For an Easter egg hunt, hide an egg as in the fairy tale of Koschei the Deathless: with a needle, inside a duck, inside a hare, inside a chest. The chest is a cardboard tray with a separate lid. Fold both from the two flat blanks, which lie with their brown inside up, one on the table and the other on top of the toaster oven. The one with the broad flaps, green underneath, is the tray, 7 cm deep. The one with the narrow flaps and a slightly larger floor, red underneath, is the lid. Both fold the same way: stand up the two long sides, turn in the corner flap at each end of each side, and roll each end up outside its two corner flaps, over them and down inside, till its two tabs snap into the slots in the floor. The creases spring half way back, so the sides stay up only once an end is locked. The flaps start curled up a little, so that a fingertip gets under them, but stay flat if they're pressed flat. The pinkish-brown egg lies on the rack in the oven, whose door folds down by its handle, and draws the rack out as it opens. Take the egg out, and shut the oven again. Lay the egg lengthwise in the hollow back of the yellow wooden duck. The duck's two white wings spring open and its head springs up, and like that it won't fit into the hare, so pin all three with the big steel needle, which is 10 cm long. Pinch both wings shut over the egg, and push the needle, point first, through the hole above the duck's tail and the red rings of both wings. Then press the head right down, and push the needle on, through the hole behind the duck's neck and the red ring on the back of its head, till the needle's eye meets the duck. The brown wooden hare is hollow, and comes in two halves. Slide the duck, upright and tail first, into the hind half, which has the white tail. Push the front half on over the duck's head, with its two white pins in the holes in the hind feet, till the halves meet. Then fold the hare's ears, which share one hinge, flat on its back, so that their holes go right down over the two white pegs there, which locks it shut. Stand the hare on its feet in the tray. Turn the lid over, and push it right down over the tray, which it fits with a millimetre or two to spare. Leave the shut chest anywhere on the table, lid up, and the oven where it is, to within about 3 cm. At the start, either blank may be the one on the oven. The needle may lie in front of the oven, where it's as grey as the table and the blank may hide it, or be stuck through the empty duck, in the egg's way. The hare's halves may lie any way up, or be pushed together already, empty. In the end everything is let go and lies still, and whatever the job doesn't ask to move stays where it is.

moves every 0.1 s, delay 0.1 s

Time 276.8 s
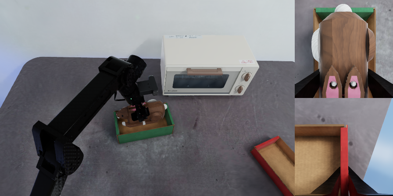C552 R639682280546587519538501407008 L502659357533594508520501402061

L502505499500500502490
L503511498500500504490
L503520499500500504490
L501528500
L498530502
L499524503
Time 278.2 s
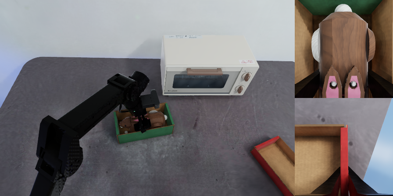C552 R639682280546587519538501407008 L503676356531595507519501402061

L498509500
L499508501
L499505501500499501514
L499504500500499501507
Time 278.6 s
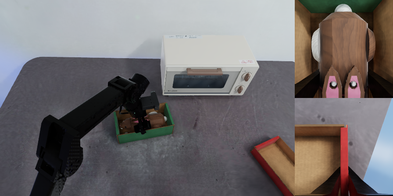C552 R639682280546587519538501407008 L503678356531595507519501402061

L498504500499499501505
L497506498
L496508497498499503500
L495509497498499503500
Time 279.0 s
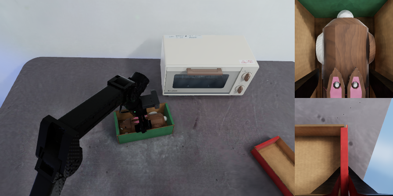C552 R639682280546587519538501407008 L504677357533594509519503402068

L496508497498499503500
L497506498
L498504499
L498504499
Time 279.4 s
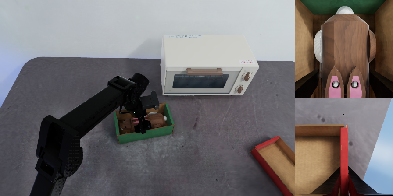C552 R639682280546587519538501407008 L503678357532594508519502402067

L498503499
L499503499
L499503499
L499502499
L499502499
L499502499
L499502499
L499502499
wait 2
L498486499
L497472498
L497459498
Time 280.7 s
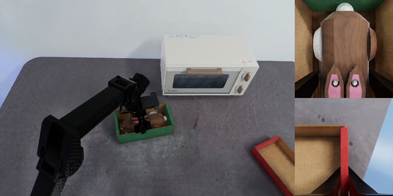C552 R639682280546587519538501407008 L502677356529595506520500402066

L500451502503500497500
L496463501501494493495
L492475498498488488495
R495486504500498500492 L493481500498486486500
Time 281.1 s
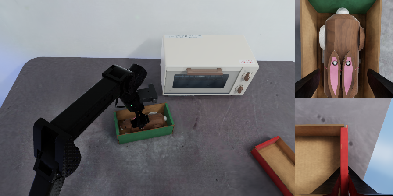C552 R639682280546587519538501407008 L499667354530595505524497403064

R490473508500495500492 L497481503499487486500
R490466510501494499492 L501481503500490487500
R484471514501492499492 L500481502500490487500
R477477519501489500492 L499480502500490487500
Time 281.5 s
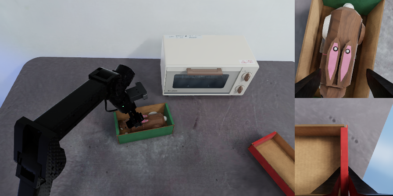C552 R635674283544587521543500410008 L496665353540592505539488409062

R475478521502489500492 L498479503500490487500
R476478521502490499492 L498480503500490487500
R476478521502490499492 L498480503499490487500
R476478521502490499492 L498480503500490487500
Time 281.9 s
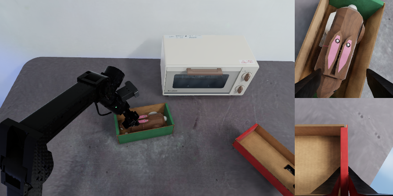C552 R624667290539588528557501418008 L492663351549587506550478416062

R476477521503491499492 L498479503500490487500
R475477521503491500492 L498479503499491487500
R475478521503491500492 L498479503499491487500
R475478522503491500492 L496480502499491487500
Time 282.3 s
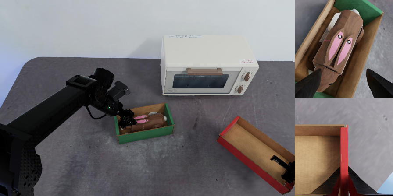C552 R613660297533588534568502427008 L490661350558581508558467425062

R475478522503491500492 L496479502499491487500
R475478522503491500492 L496478503500491487500
R475478521503491500492 L496478503499492487500
R474478522503490500492 L496478503499492487500
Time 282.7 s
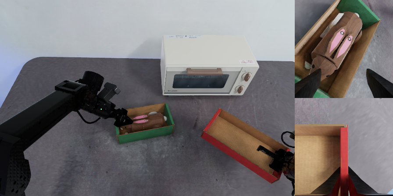C552 R602653304527588539578504438008 L486659349566575510562454436062

R474478522503490500492 L495479502499492487500
R474480522503491500492 L495479502499492487500
R473481523503491500492 L495478502499493487500
R473481523503491501492 L495478502499493487500
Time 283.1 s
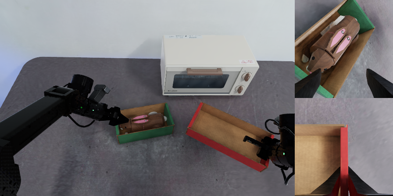C552 R591646312520588543586505450008 L483657347573567513562442448062

R472486524503491501492 L494478501499493487500
R470490524503490501492 L493477501499494487500
R470493525504490501492 L493477501499494487500
R470494527505491501492 L493478501498494487500
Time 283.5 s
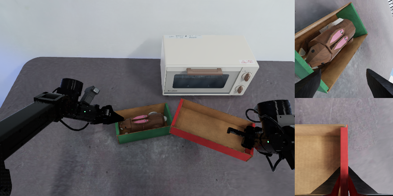C552 R580643319513588545593506463008 L479655346580558515559430460062

R469496528505491501492 L493478501498495487500
R469498528505490502492 L492478501499495487500
R469498528505490502492 L492477500498495487500
R467498528504489502492 L492477500498496487500
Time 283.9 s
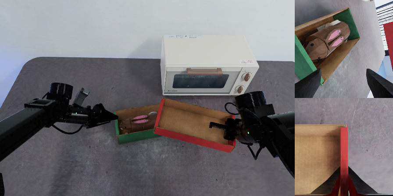C552 R568645327506588547597507475008 L476652345586548518551419472062

R466497528504489502492 L491477499498496487500
R466498528505489503492 L491478499498497487500
R465498528505489503492 L490477499498497487500
R465497528504488503492 L490478498498497488500
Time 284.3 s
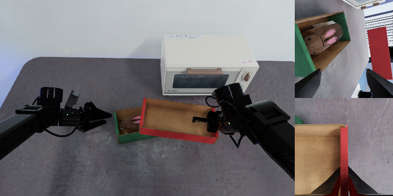C552 R556646336498588547599508489008 L471650343591537519540410485062

R465497527504488503492 L490477498498498488500
R466497527504488503492 L489477498498499488500
R467497525504489502492 L490478497498499488500
R477496519504492502492 L494481498501500492500
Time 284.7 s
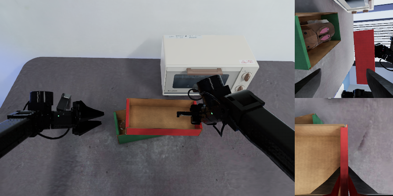C552 R544648344490588547599510503008 L467646342594526520528404497062

R481496516504494502492 L496482499502501494500
R482495516504494502492 L497482499503501494500
R481496516503494502492 L497483499502501494500
R484496514503495502492 L497483500503501495500
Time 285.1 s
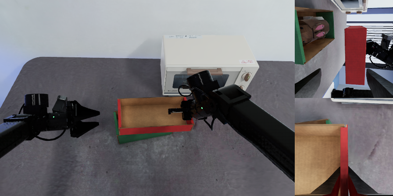C552 R538649349486587546599510511008 L465645341596520520520402503062

R486496511503496502492 L498484500504501496500
R488495510503496502492 L498485500504501497500
R488494510503496503492 L499485500505501498500
R489495510503497503492 L498485500505501498500
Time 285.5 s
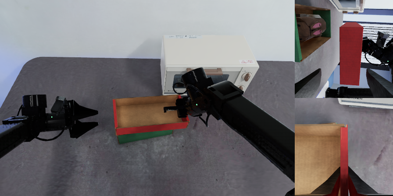C552 R534650351484588546598510515008 L464644340597517520516401506062

R489495509503497502492 L498485500505501497500
R489495509503497502492 L498486499505501497500
R491495507503498502492 L500486500506501498500
R494495506503498502492 L500486500506501499500
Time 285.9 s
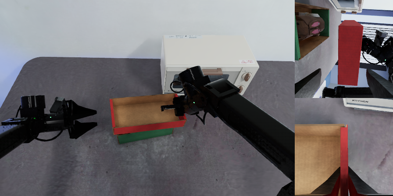C552 R532650353482587545598511517008 L464643340597515520514401508062

R495494506503499502492 L500487501506501499500
R496494506503499502492 L500488500506501500500
R496495506503499502492 L500490501505501500500
R496495505503499502492 L500494501504500500500
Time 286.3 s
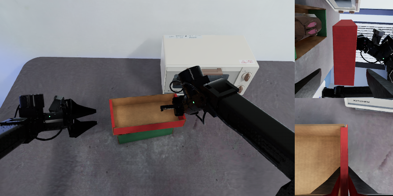C552 R532650353482587545598511518008 L464641340597514520513401505062

R497496504 L500497500
R499497503
R499498502
hold
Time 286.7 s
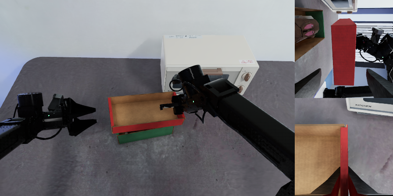C552 R531649354480586547597512519008 L464640340597513520513401502062

hold
hold
L508501502500501499500
L516501504
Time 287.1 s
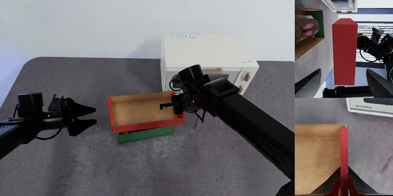C552 R531648354480586547597512519008 L464640340597513520513401502062

L513500504
L510500505
L511502504500499499500
L513503504
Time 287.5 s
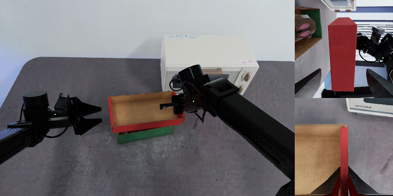C552 R531648354480586547597512519008 L469640341598512519512401502062

L508500504
L506500503
L507502503
L509502503
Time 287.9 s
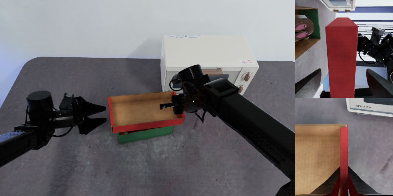C552 R531648354480586547597512519008 L472640342598511519511401501062

L508502503
L508502503
L506502503
L503502502500499500460
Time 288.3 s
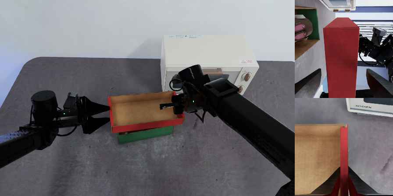C552 R531648354480586547597512519008 L475640342598511519511401501062

L501501501500499500460
L501501501500499500460
L501501501500500500461
L501501501500500500461
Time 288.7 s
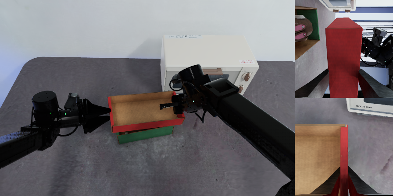C552 R531648354480586547597512519008 L475640342598511519510401502040

L501501501500500500461
hold
hold
hold
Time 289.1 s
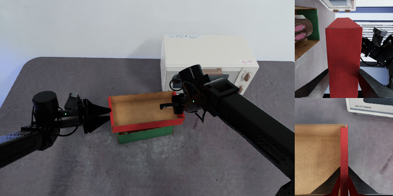C552 R531648354480586547597512519008 L475641343598510519510401502040

hold
R500500499500500500528
R500500499500500500528
R500500499500500500521
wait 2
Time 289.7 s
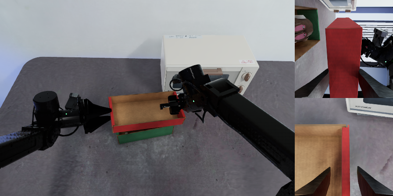C552 R531648354480586547597512519035 L476641343598511519510401502040

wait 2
R502487494
R505473489
R506468486
R514472488
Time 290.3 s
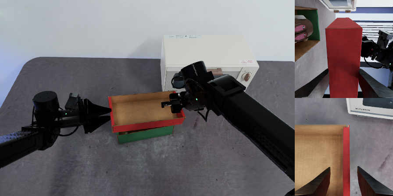C552 R532642352479585548597512520035 L476641343598511519510401502040

R521476489
R522481492
R527488497
R534495502
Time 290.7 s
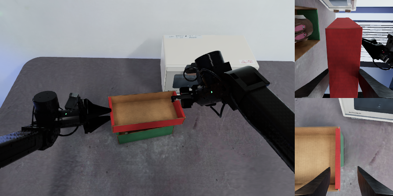C552 R538632349479585548597513519036 L476641343598511519510401502040

R534497504
R518498502 L500500500520502504490
R505499499 L500500500539504508490
L500500500550505510490
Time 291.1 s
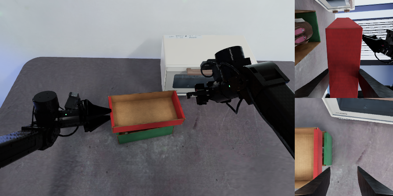C552 R548631351480585548598512518036 L476641343598511519513402487040

L500500500553505510490
L500500500555505511490
L500500500555505511490
L500501500554505511490
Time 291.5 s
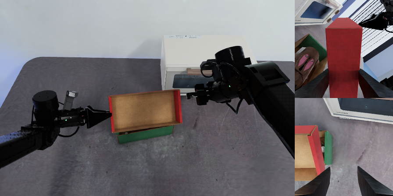C552 R548631350480586548597512519036 L476640343598511519521433429040

L500502500554505511490
L500502500554505511490
L500502500553505510490
L500502500553505510490
